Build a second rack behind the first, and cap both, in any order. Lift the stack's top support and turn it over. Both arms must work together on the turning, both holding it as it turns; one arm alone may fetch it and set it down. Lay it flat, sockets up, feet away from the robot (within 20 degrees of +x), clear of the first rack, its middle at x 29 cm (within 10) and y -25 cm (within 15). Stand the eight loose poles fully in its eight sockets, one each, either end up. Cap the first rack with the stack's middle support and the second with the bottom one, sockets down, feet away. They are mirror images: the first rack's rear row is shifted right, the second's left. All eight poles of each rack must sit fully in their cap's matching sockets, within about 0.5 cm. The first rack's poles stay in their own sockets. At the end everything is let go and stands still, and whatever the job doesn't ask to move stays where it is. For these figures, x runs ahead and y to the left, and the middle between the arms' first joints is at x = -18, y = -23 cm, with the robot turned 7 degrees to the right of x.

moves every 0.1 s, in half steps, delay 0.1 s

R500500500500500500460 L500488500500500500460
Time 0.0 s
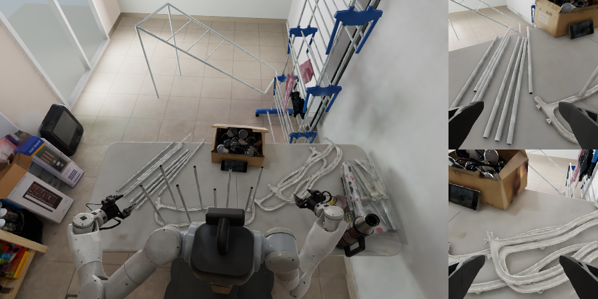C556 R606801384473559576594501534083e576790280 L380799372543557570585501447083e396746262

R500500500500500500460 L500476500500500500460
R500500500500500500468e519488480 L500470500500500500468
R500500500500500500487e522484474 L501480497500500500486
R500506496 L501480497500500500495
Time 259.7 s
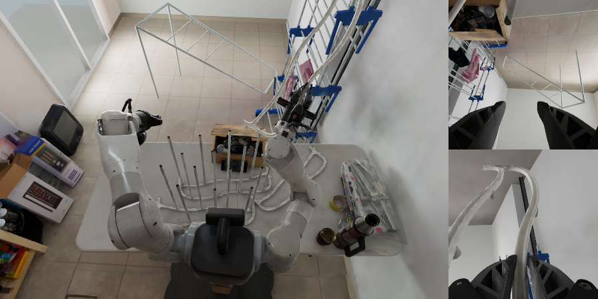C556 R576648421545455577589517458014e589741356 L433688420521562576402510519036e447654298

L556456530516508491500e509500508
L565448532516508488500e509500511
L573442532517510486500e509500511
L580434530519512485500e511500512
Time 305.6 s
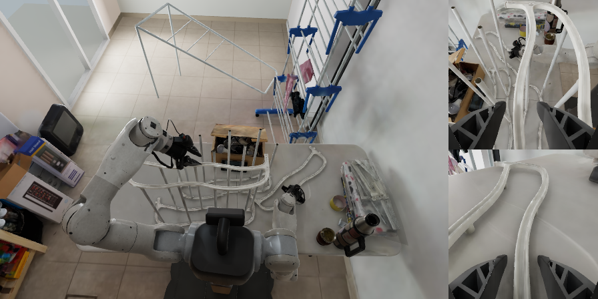C556 R616843411551555566579501439028e569794293 L478709378566575503503502400035e405672303

R498500501500500500479
R498500501500500500486
R500500500500500500486
R500500500500500500486
R500482500
R500464500
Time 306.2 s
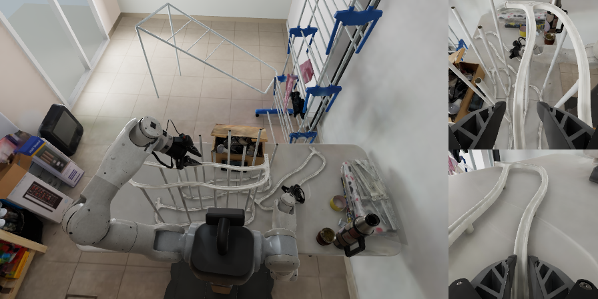C556 R615843411551555566579501439015e569794293 L478709378566575503503502400035e405672303

R517430497
R531408494
R542392492
R539394492
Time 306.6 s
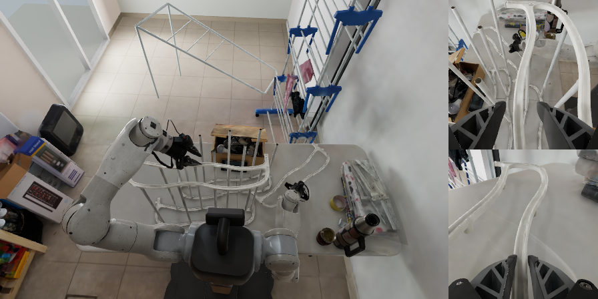C556 R618829410550556566579501439015e571794292 L478709378566575503503502400035e405672303

R525434495
R510474501
hold
hold
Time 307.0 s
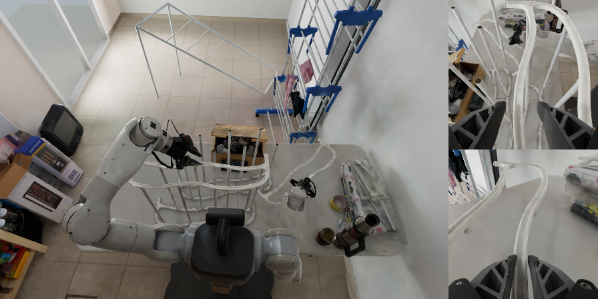C556 R622818409551555566579501439015e573793292 L478709378566575503503502400035e405672303

R506484506502496496490e509498500
R521446520505488485490e526492501
R535394537509480467490e551482505
R538346550513472454490e571470508
R525318555512464445490e584460510
